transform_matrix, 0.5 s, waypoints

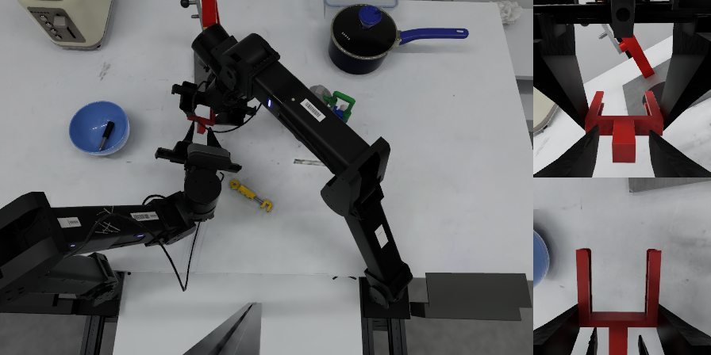R 341 99 106, 1 50 -87, -1 -87 -50, 58. L 311 101 105, 99 7 -14, -1 -87 -49, 35. Camera -10 -33 769, 31 -1 -95, 1 -100 1
right matrix: 1.000 -0.014 0.006 0.341 -0.015 -0.869 0.495 0.099 -0.002 -0.495 -0.869 0.106; gripper: 0.058
left matrix: 0.158 -0.012 0.987 0.311 -0.482 -0.873 0.067 0.101 0.862 -0.487 -0.144 0.105; gripper: 0.035

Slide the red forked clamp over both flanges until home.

right matrix: 1.000 -0.016 0.006 0.341 -0.017 -0.869 0.495 0.099 -0.003 -0.495 -0.869 0.106; gripper: 0.017
left matrix: 0.150 -0.016 0.989 0.317 -0.487 -0.871 0.059 0.101 0.860 -0.491 -0.138 0.105; gripper: 0.000
